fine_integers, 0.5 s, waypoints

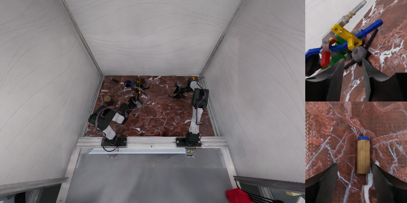R 457 -230 35, 7 86 -50, 100 -9 -2, 54. L 358 131 144, 85 -52 3, -37 -65 -67, 26. Camera -178 4 964, 51 -1 -86, 0 -100 1
45653,-23012,3474,-16729,-15108,-9386,5366,35764,13093,14393,-16829,12551,-21620,2586

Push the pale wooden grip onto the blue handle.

47118,-22449,3050,-16755,-15534,-9987,5365,35771,13088,14406,-16815,12542,-21634,2610
